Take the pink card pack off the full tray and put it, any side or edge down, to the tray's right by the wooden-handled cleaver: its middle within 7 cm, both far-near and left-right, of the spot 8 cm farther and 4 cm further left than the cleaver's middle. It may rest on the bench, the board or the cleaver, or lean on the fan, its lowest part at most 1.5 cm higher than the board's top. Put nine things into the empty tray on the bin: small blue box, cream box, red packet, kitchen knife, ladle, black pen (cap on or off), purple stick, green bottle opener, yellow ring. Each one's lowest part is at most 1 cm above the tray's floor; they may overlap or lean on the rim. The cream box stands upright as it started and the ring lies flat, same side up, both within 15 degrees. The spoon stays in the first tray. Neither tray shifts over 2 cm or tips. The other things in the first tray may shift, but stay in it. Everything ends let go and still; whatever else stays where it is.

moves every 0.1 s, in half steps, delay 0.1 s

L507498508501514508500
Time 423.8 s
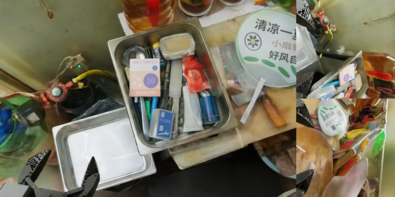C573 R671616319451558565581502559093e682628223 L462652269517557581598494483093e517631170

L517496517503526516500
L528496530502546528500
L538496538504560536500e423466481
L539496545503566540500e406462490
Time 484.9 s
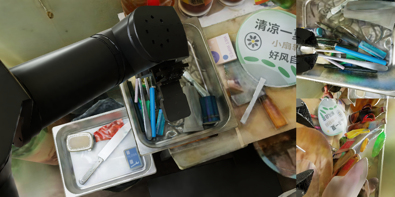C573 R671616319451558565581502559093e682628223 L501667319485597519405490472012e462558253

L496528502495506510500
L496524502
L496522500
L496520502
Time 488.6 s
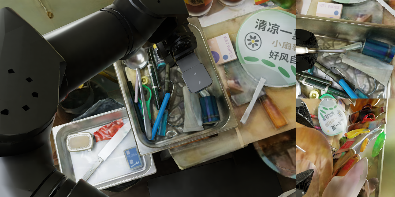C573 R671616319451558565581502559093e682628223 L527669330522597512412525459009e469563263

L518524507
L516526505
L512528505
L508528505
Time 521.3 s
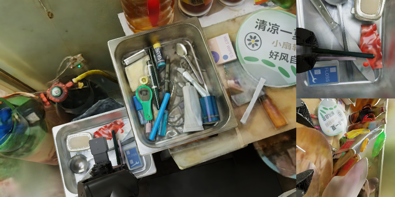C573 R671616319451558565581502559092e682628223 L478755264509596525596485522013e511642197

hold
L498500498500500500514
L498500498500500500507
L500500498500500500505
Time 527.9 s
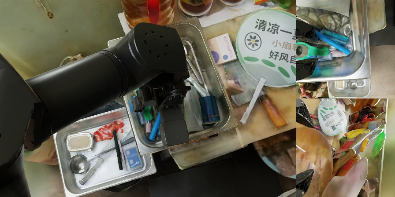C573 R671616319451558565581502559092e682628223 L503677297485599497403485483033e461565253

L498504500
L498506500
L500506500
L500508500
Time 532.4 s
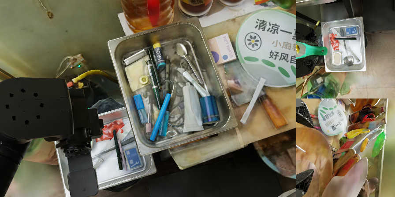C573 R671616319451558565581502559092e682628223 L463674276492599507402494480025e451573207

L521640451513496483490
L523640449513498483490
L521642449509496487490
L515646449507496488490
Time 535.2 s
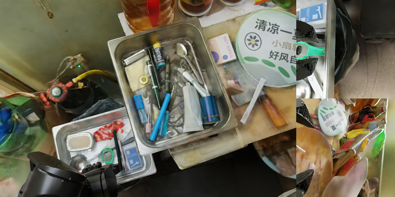C573 R671616319451558565581502559092e682628223 L469754263505598520403510477033e462602238

hold
L498470500
L498438500
L494396504500494500500
L496372506498488498500
L497360514500484498500
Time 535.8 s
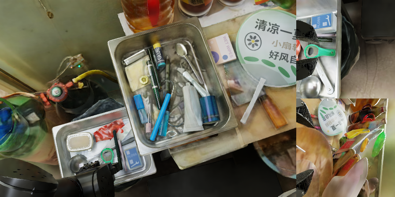C573 R671616319451558565581502559092e682628223 L469740262505598519404509475033e457592233

L497360520502482498500
L496362528502482496500
L494362538502482496500
L491364554502462496500
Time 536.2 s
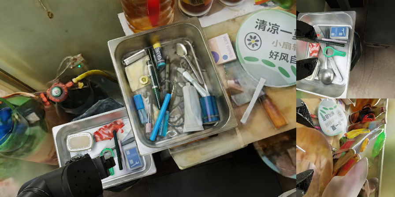C573 R671616319451558565581502559092e682628223 L467710264503599515407508463033e451579208

L488364565502444496500
L484364567500446496500
L482368561498452496500
L484370561498452496500
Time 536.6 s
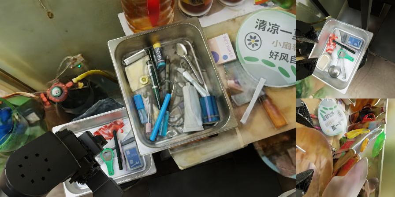C573 R671616319451558565581502559092e682628223 L465683274500599512428509431033e454582194

L490372563498450498500
L509382573496444498500
L527390582496440498500
L559420588494442498500
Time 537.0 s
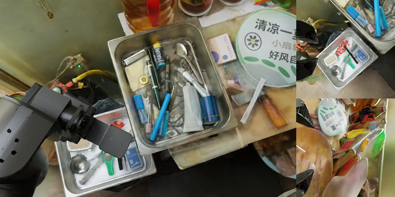C573 R671616319451558565581502559092e682628223 L465662286499600508459507409033e453578199

L580448593494444498500
L597480586492446497500
L601498583492448499500
L584512565492460501500
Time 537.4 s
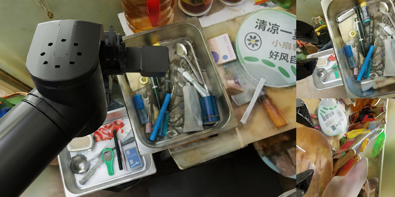C573 R671616319451558565581502559092e682628223 L484653305501600503508503400033e453562229

L567518554494470500500
L553536543498484500500
L551548541
L543552525
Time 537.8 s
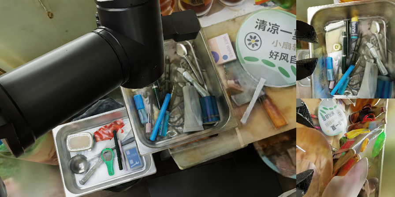C573 R671616319451558565581502559092e682628223 L496660315500600501521501402033e460560250

L531550518
L515530509
L506512502
hold
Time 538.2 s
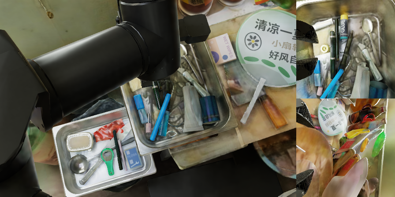C573 R671616319451558565581502559092e682628223 L500666317500600500521500402033e464564256

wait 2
L502524506
L503546510
L506554504
L502550502
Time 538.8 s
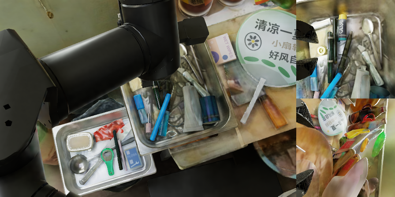C573 R671616319451558565581502559092e682628223 L500671318500600501521501402033e465566258

L502538500
L500530498
L502516500
L500506500
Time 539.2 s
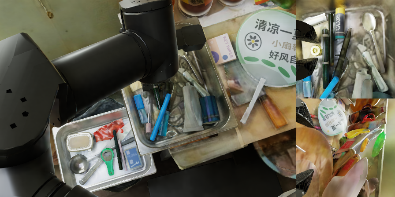C573 R671616319451558565581502559092e682628223 L500679318500600500521500402033e466570260

hold
hold
L500500502500500500479
L500500502500500500479
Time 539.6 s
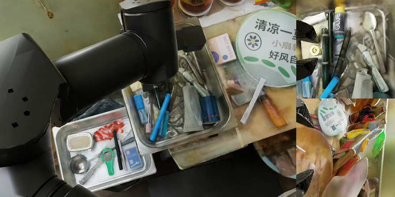C573 R671616319451558565581502559092e682628223 L500679318500600500521500402029e466570260

L500500500500500500483
L502500500500500498487
L502500500500500498487
L500500500500500500487
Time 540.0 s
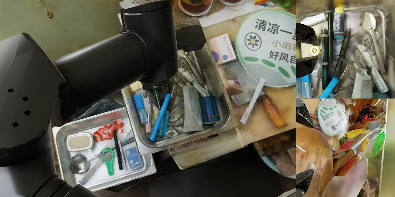C573 R671616319451558565581502559092e682628223 L500679319500600501521500402026e466570260

L498480498
L498460498
L492444497
L486440493
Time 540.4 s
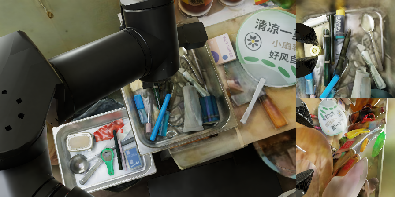C573 R671616319451558565581502559092e682628223 L500673318500600500521500402026e464567258

L479430487
L473422482
L475434486
L481450489
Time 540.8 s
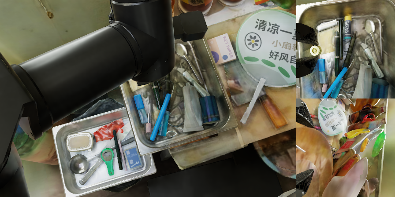C573 R671616319451558565581502559092e682628223 L496659315500600500521500402026e461561252

L489476491
L494492498
hold
hold
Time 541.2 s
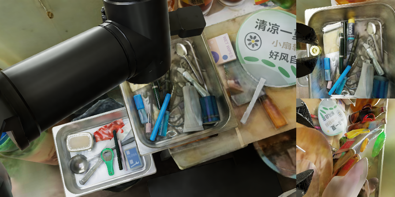C573 R671616319451558565581502559092e682628223 L495656314500600501521501402026e459559247

hold
L475498482500510500490
L452496469500520500490
L419496443498530500490
L400496428498540500490
L393504417498542498490
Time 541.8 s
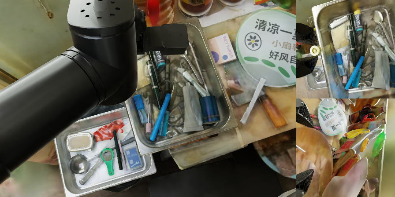C573 R671616319451558565581502559092e682628223 L481654305499600500497500400026e454561231

L395510415500542498490
L405532414500544498490
L417552413500546498490
L443582414498548498490
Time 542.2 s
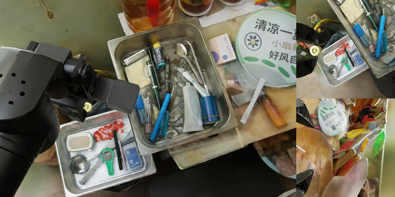C573 R671616319451558565581502559092e682628223 L462660288500600501462500408026e451572208

L465600422498548498490
L491614425498544498490
L504620430498540500490
L514622433496538500490
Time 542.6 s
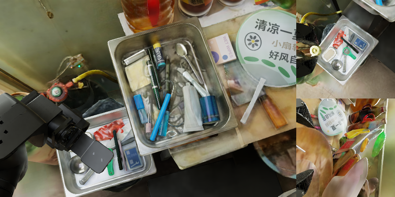C573 R671616319451558565581502559092e682628223 L459681276500600503434502425026e451577203

L516622433494538500490
L512624437494540500490
L510626437494540502490
L504628442494524502490
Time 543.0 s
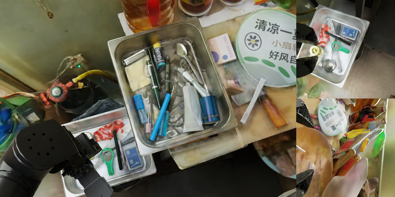C573 R671616319451558565581502559092e682628223 L461705266501600503416502446026e451577214

L503632448494510502490
L495634458494504502490
L496636466
L494618476
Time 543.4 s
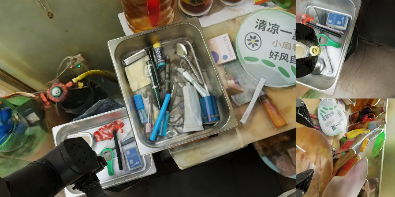C573 R671616319451558565581502559092e682628223 L461732260501600501414502448026e454584233

L497600478
L499572486
L500554494
L500544500
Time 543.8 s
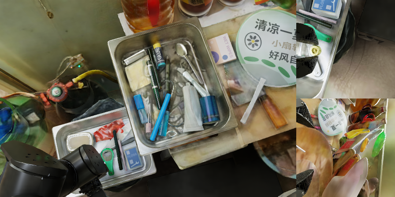C573 R671616319451558565581502559092e682628223 L460747256501600500414501449026e461597242

L502544502
L504542500
L506542500
L504526500
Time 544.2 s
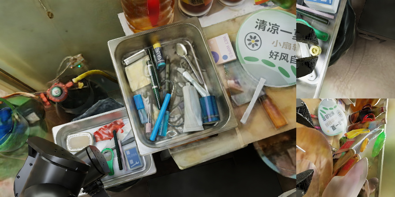C573 R671616319451558565581502559092e682628223 L460754257500600500414500449026e465604244

L504510500
hold
L504500502
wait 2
L502500500500500500514
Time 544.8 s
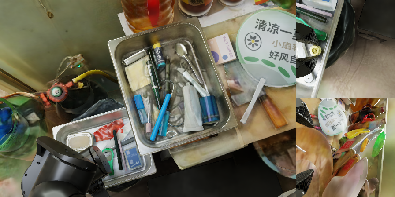C573 R671616319451558565581502559092e682628223 L460756257500600500414500449026e467607244

L502500500500500500507
hold
hold
hold
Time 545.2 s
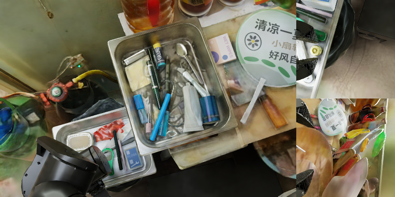C573 R671616319451558565581502559092e682628223 L460757256500600500414500449033e467606244

hold
L498466502
L498434502
L491392511
L493368518
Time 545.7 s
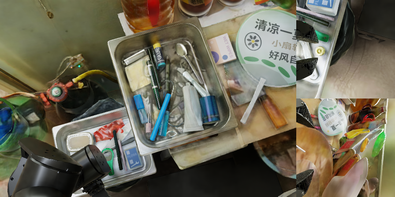C573 R671616319451558565581502559092e682628223 L460745257500600499413499450033e460595240

L494362526
L496368528
L499398522
L501426520
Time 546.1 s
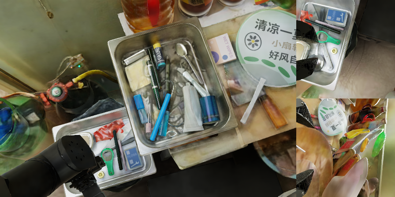C573 R671616319451558565581502559092e682628223 L459720261500600500414500449033e452578229

L502464506
L500488504
L498500496
L498500494
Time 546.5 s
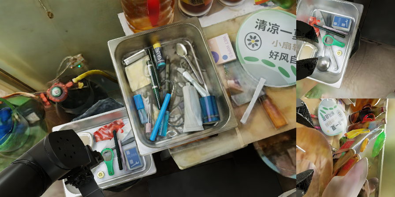C573 R671616319451558565581502559092e682628223 L459715263500600501414501449033e451575224

L498500494
L498502494
L500502496
L500502496
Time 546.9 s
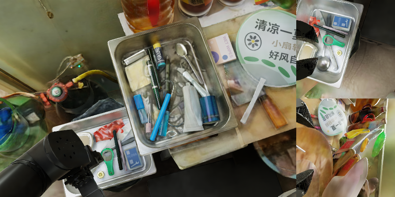C573 R671616319451558565581502559092e682628223 L459715263500600501414501449033e451575223

L500502496
hold
hold
hold
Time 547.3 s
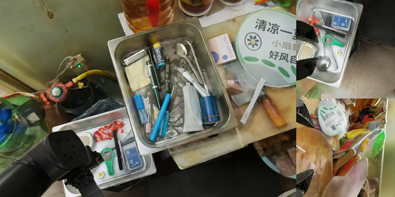C573 R671616319451558565581502559092e682628223 L459715262500600500414500449033e451575223

hold
hold
hold
hold
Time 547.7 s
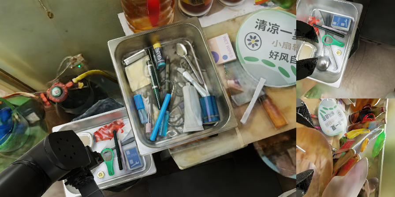C573 R671616319451558565581502559092e682628223 L459715262500600500414500449033e451575223

done
